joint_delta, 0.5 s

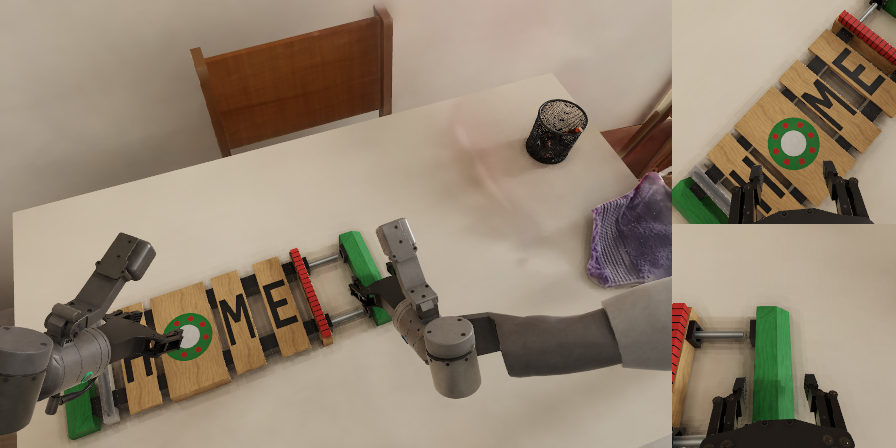R joints 59 51 -104 -114 91 -7 -60, 456 -164 44, 78 4 -62, 6 -100 0, 55. L joints -89 65 101 -115 -95 46 13, 443 168 135, 42 -35 -84, -66 -75 -2, 58. Camera 121 20 811, 50 -18 -85, -33 -94 0

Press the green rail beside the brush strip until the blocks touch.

R550549494485508603586499 L486515520534613516366501
